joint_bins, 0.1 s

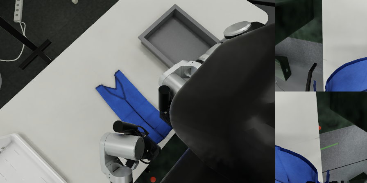R joints -42 -43 62 -124 -59 82 84, 99 -47 151, -35 25 -90, -93 2 37, 12. L joints -16 25 -32 -124 45 108 -57, 104 70 152, -36 -26 -90, 93 0 -37, 12. Camera 176 81 922, 16 -17 -97, -73 -68 0

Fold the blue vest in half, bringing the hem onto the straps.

129 128 127 121 117 132 133 0 126 135 123 119 143 129 109 0
